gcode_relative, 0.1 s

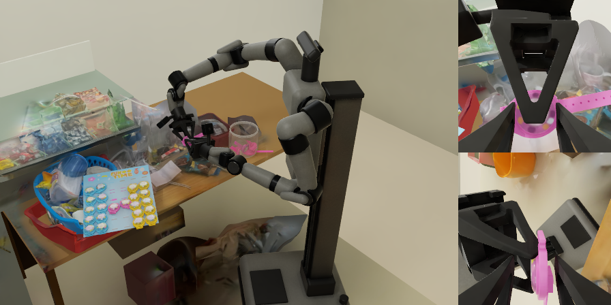R 413 -149 249, -30 69 -66, 54 -45 -71, 37. L 407 -142 248, 59 -81 -3, -79 -56 -24, 37. Camera 427 1519 1322, -9 -82 -56, -99 11 0

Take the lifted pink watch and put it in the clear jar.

T1 G91 G1 X-0.4 Y0.7 Z-0.6 A0.0 B0.0 C0.0 S0.0
T2 G91 G1 X0.0 Y0.0 Z0.0 A0.0 B0.0 C0.0 S26.6
